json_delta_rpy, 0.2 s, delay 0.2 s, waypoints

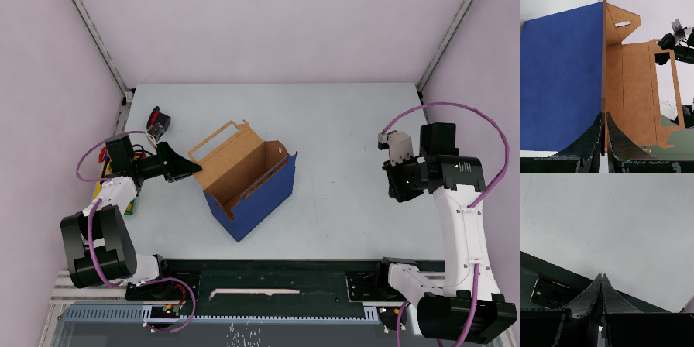R 197 -300 203, 43 20 -88, 42 -91 0, 0. L 283 207 190, 39 -91 -12, -22 -22 95, 2. Camera -163 11 941, 49 3 -87, 0 -100 -3

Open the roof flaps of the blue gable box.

{"right": {"position": {"x": -0.2, "y": 0.7, "z": -0.8}, "rotation": {"roll": -0.4, "pitch": 0.0, "yaw": -0.5}}, "left": {"position": {"x": -4.0, "y": 2.0, "z": -16.0}, "rotation": {"roll": -10.3, "pitch": 10.8, "yaw": -1.6}, "grip": 0.00}}
